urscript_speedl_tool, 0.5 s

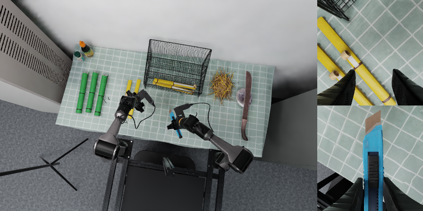R 95 1153 118, -24 97 9, 92 20 34, 24. L -121 1194 255, 12 96 24, 59 12 -80, 44. Camera 1308, 0 98 19, 100 0 0

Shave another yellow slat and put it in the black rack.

speedl(in_tool([0.000, 0.000, 0.000, 0.00, 0.00, 0.00]), a=5) # right
rq_move(255) # right
speedl(in_tool([-0.128, -0.015, 0.014, 0.08, -0.04, -0.69]), a=5) # left
rq_move(141) # left
